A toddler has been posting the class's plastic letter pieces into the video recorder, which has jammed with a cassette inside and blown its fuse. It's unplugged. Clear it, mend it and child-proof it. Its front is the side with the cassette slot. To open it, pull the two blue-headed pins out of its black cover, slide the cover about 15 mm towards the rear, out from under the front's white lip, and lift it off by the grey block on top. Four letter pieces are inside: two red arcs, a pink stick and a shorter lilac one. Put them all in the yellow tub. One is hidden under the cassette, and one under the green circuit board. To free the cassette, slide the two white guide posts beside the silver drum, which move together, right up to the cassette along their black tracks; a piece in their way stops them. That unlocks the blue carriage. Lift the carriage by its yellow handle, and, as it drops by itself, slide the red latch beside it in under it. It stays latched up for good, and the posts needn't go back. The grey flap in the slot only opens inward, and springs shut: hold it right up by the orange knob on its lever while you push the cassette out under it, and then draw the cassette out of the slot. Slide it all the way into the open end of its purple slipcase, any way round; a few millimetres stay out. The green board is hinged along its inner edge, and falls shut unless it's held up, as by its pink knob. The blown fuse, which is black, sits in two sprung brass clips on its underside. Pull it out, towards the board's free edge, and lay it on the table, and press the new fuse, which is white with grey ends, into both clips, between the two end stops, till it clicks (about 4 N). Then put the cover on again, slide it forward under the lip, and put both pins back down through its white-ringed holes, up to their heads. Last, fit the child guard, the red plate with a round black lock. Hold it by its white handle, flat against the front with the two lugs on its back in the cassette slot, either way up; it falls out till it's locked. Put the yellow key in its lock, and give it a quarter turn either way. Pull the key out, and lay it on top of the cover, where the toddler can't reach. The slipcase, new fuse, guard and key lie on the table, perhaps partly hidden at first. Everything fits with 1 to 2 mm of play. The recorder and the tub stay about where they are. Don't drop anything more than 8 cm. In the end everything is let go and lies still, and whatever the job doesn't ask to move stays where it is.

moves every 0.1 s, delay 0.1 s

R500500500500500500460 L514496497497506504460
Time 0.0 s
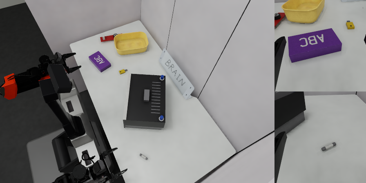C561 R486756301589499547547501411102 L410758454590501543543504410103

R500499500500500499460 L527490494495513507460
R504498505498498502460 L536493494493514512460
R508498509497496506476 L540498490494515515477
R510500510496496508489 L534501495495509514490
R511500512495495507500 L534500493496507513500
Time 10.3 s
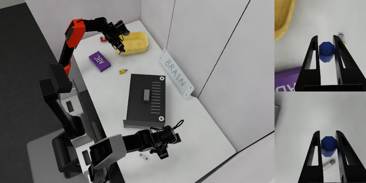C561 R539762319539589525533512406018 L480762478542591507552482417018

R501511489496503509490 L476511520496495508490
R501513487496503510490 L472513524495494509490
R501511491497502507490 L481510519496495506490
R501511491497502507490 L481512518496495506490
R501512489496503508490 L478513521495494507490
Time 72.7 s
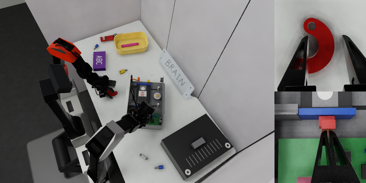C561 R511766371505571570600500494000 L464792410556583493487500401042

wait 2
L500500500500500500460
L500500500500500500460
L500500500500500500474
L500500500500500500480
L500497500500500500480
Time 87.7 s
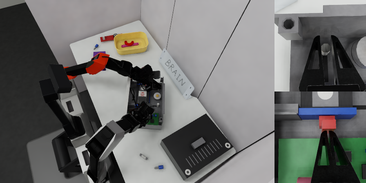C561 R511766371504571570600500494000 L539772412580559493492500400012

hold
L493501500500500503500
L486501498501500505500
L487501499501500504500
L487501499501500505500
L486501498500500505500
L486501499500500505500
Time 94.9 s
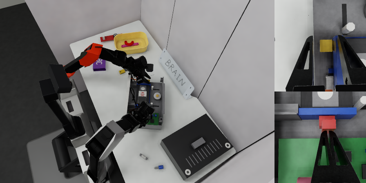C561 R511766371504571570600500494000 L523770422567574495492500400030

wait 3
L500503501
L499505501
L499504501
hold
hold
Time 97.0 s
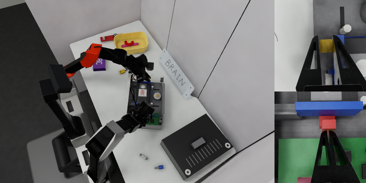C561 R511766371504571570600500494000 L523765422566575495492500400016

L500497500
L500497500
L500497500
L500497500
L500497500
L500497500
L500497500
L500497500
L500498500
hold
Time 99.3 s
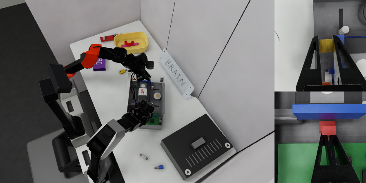C561 R511767373504571570600500494000 L523763422566575495492500400016

R501500506
R501500508
R501500509
R501500507
R501500504
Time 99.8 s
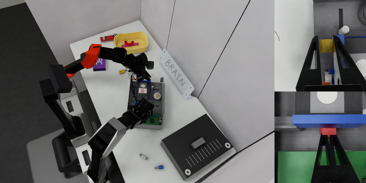C561 R512767376504571570600500494000 L523763422566575495492500400016

R500500502
R500500502
R500500502
R500500502
R500500502
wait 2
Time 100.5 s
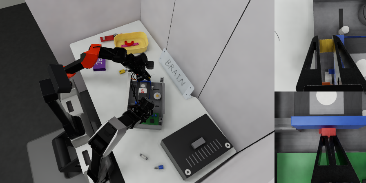C561 R512767376504571570600500494000 L523763422566575495492500400016

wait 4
L498492500500500499515
L496484500500500498515
L492480500497496498512
L490492501495493502500
L489507503492489507500
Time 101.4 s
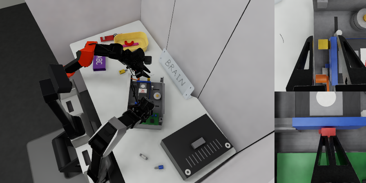C561 R512767376504571570600500494000 L521752422571570494495497400030

L490515505489486508500
L492520504488486509500
L491521503488486510500
R501490497 L493520503488486509500
R502481492 L494522503487487509500
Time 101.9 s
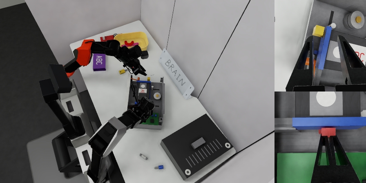C561 R512767376504572570600501494000 L516749422568573495519476405030

R502478491 L493522503487487509500
R503479491 L493522504488487510500
R507485499501499500500 L494520504487487510500
R512489508501497500500 L496521504487487509500
R518493516501496499500 L497524504488486510500
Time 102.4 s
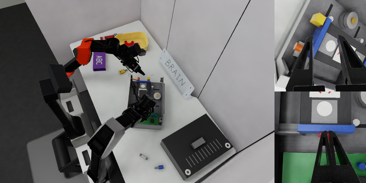C561 R513758378502569573600500497000 L512750422563577491541456420030

R521498520500495500500 L496525503487487511500
R520502519498493502500 L497524503487487510500
R519504516496492503500 L497526504488486511500
R514507511492492503500 L496526504488487512500
R509509507490493502500 L497526503488487511500
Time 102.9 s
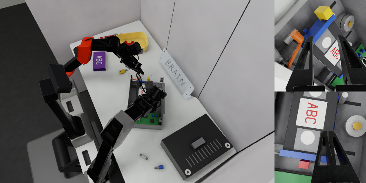C561 R520755389492568573599499512000 L510752423558580486562445445030

R511513513492493501500 L498528504488486512500
R514516517495493500500 L497528504489487512500
R510517512497495501500 L500525504494491509500
R508520508498497501500 L499526503494492509500
R506517506498497501500 L498526502493491510500
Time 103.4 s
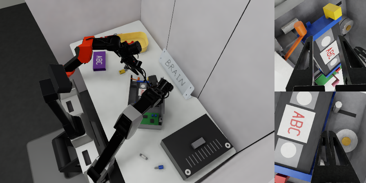C561 R526759396486573567597498523000 L508754423554582482576443469030

R506513506499497500500 L497525504494491510500
R504509502 L499523503496494508500
R501511497497500502500 L499523502497495508500
R499510494497500502500 L499523502497495508500
R498509494497500502500 L499524503497495508500
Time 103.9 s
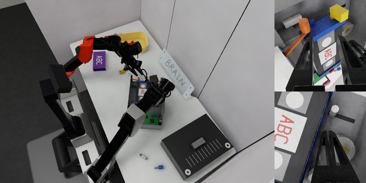C561 R528763400484573566596497527000 L508756423551584481582446482030

R498508493498500502500 L499524503497495508500
R499507494 L499523502497495508500
R499508493497501501500 L499524502497495508500
R500504493 L499524502497496508500
R499500494 L499522502498498507500
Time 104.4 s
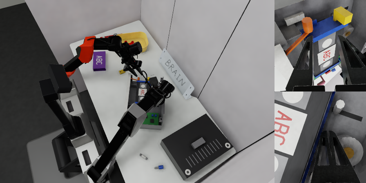C561 R527768400482574565596500527000 L507757424549585480585448491030

R500498494 L500522502499499506500
R500497494 L500521502500499505500
R500498493 L500521502500499505500
R500499493 L499519502500499506500
R501498495 L500514502500499504500
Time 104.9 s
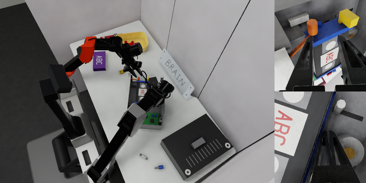C561 R527769400482574565596499527000 L507760424547586480587451492030

R500499497 L501511501
R501500498 L500506501
hold
hold
hold
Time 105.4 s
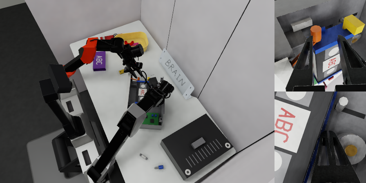C561 R526768399482575564596500527000 L507763424545587480588453493030

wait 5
L499506500500500502494
L499511500500500503494
L499514500500500504500
L499512500500500503500
L500510499500500503500
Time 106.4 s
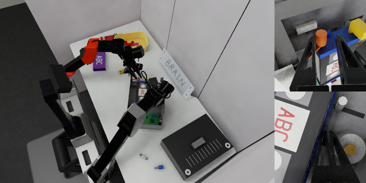C561 R526768399482575564596500527000 L507766424542589480590456493025

L501508498
L503508497
L503509496500500502500
L501507497
L502505497
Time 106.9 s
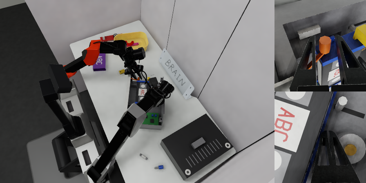C561 R526768399482575564596500527000 L507769424540590480591458494025

L500504497
L500501498
hold
hold
hold
hold
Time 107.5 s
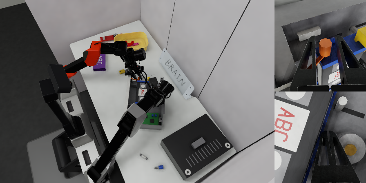C561 R526768399482575564596500527000 L508770424539590480591459494025

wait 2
L500500500501500500492
L499501500500500500492
L499500499500500500487
L499499500500500500489
L499500500500500501490
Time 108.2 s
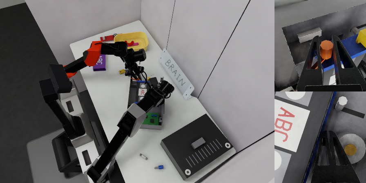C561 R527768399482575564596500527000 L508771423539590480591459493015

L499501500500500501494
L499502500500500501494
L499501500500500500494
hold
hold
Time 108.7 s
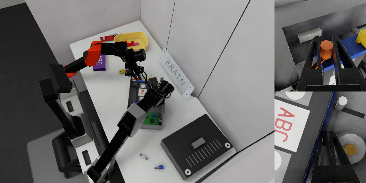C561 R527768399482575564596500527000 L508771423539590480591459493015

hold
hold
L502491500500500496490
L505480500500500492490
L503471500499500488490
L501465500499500486490
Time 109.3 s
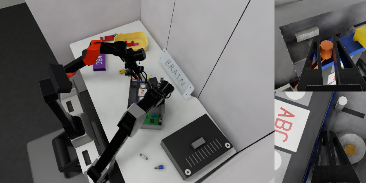C561 R527768399482575564596500527000 L509769423543588480589455493014

L494463502499500486490
L489463503499499486490
L483468504499500487490
L478472503499500487490
L483482502499500492490
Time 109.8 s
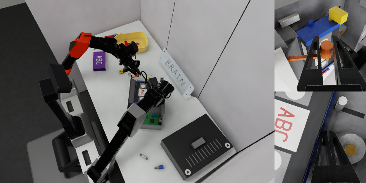C561 R527768399482575564596500527000 L507756424561576479577437494014

L490489502
L499495501
L502497501
L502498501
L502499501
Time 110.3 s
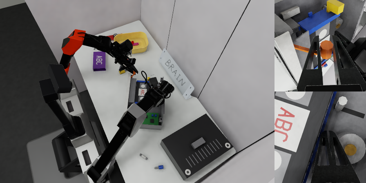C561 R527768399482575564596500527000 L503753424564574479575434495014

L502499501
L501499501
hold
hold
R491501499
R483501499
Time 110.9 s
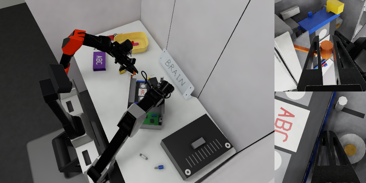C561 R527769399482575564596500527000 L503753424564574478575434495014

R474498499
R469495502
R467495503
R467496503
R468496502
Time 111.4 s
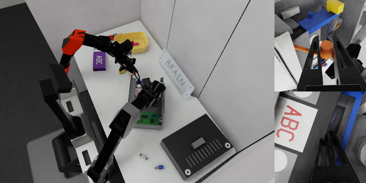C561 R516769399483575564597500526000 L503753424564574478575434495014

R468497502
R474497502
R480497502
R489498501
R494499501
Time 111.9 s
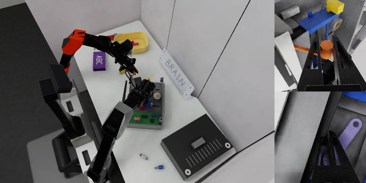C561 R505769400483575564596500527000 L503753424564574478575434495014

R504492498500504500500
R511487496500507500500
R511486496501506500500
R512487495501509499500
R510490494500512500500
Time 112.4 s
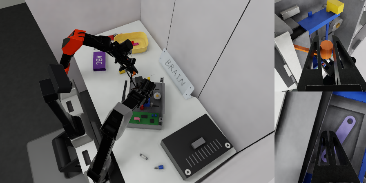C561 R508766398487575565598500519000 L503753424564574478575434495014

R507490496501511500500
R505492497501507499500
R504494497501506499500 L502501500501500501490
R504494497501507500500 L503502500501500502490
R503493497501507500500 L505502500501500502490
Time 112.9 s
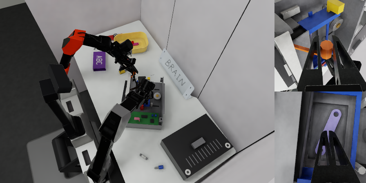C561 R512762397498575566600500503000 L503753424563574478575435495014

R504493497501508500500 L506503500501500503490
R503494498501507500500 L506503500
R501496499501503499500 L505502500
R499498500 L502502500
hold
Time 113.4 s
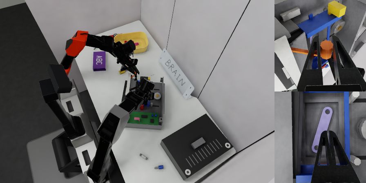C561 R514760395505575566600500493000 L505754424561577478578437495014

hold
hold
hold
hold
hold
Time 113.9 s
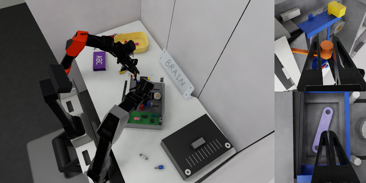C561 R513760395505574567600499493000 L505754424561577479578437494014

hold
L500500500500500500531
L500500500500500500531
L500499498499500500522
L499500497
L499500497
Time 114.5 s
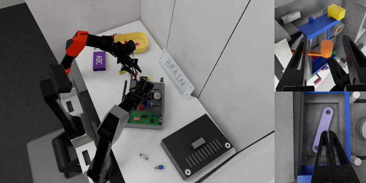C561 R513760395505574567600499493000 L505754425561577480577437494044

L499500498
hold
L494492501
L488484504
L484478505
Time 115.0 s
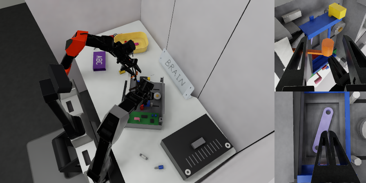C561 R513760395505574567600499493000 L503754424560577480578438494044

L485475506
L491482505
L497490503
L499497501
hold
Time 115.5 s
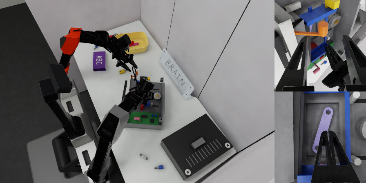C561 R513760395505574567600499493000 L499746426562576480577436495044

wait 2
L493504495502494496500
L486507489504488491500
L477507482505488488500
L475499481505490485500
L476500483505490484500
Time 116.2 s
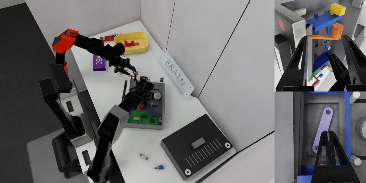C561 R513760395505574567600499493000 L496751424569572494572430502044

L478503484505490483500
L479506484504490484500
L480508484503490485500
L482509483503491485500
L482511483503491485500
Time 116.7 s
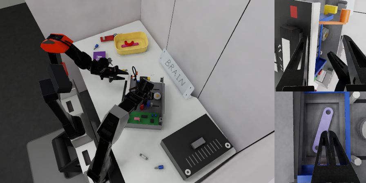C561 R513760395505574567600499493000 L488753419586548517548412507044

L483515482503489486500
L485519481503489488500
L487527477504489490500
L488532475505488490500
L493539473506490494500
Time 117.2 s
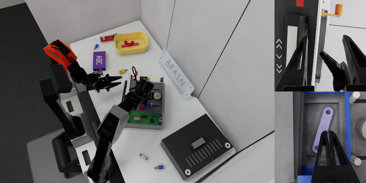C561 R513760395505574567600499493000 L480756412589518542515402511044

L498542475506493499500
L501537479505494500500
L501523487504497500500
L507513493
L512506498
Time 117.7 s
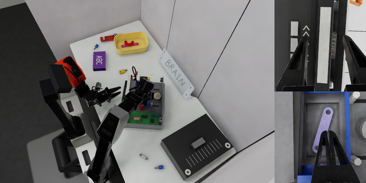C561 R513760395505574567600499493000 L479769403584511552509401505044

L513502499
L511502501
L509502500
L509502500
L508502500
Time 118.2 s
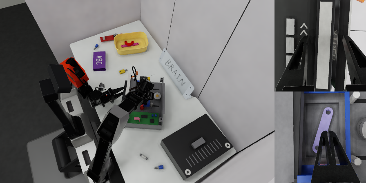C561 R513760395505574567600499493000 L484769403585510552508401506044

L508502500
L507502500
L504502500
L502502500
hold
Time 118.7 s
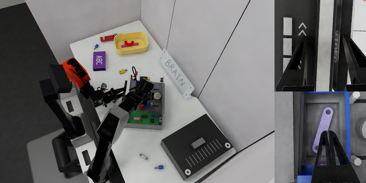C561 R513760395505574567600499493000 L487769403585510552508401506044

hold
hold
L502500500500499501460
L503501500500499500460
L502499500499499499471
L501501500500500500475
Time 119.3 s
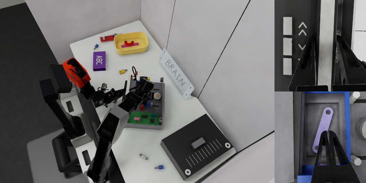C561 R513760395505574567600499493000 L488769403584511553509401505026

L500500501500500500475
L500500501499500500475
L492499500
L484497499
L473498501
L467498501
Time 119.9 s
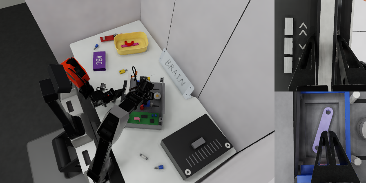C561 R513760395505574567600499493000 L485769403584511553509401506026

L466498501
L466498501
L468502503500502502490
L470505505499503503490
L473513511498504507490
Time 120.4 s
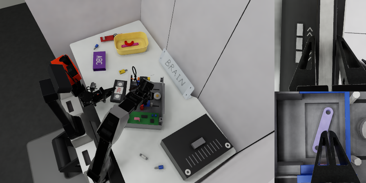C561 R513760395505574567600499493000 L470770405584513553510401507025

L478513514495505508477
L483505514494503506477
L487502512495502503477
L492500508496501501490
L496503505
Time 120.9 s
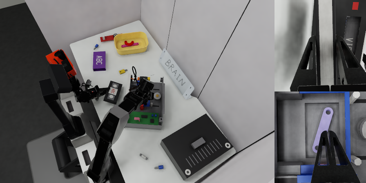C561 R513760395505574567600499493000 L460778410585527546525404510024

L498505503498500500490
L499507502
L499506502
L499506502
L500506501499500500490
